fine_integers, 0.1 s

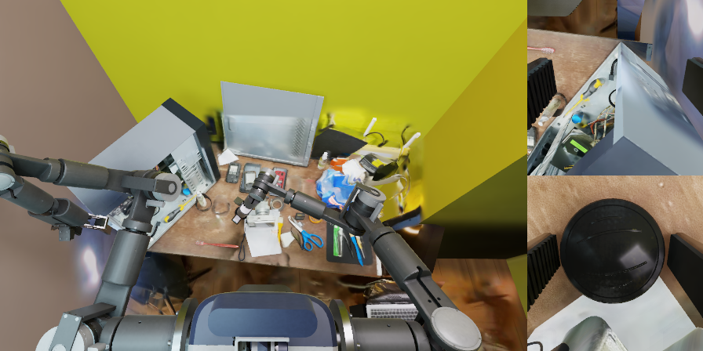R 464 100 8, 16 22 -96, 81 -58 0, 68. L 262 477 406, -1 -2 -100, -2 100 -2, 75. Camera 38 -2 1213, 45 1 -89, 1 -100 0
46357,10043,807,-26642,-13634,-3669,6757,26152,47689,40579,296,-31341,379,7480

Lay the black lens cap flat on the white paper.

46350,10068,847,-26636,-13610,-3653,6154,26158,47699,40603,280,-31333,388,7480
